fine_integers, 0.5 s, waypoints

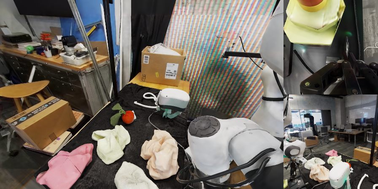R 110 288 45, -43 -2 -90, -4 100 0, 9. Camera 298 531 566, 40 -72 -56, -86 -50 3
11023,28795,4468,567,-27002,118,899

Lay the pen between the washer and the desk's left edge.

11460,28635,6318,552,-27006,120,5139
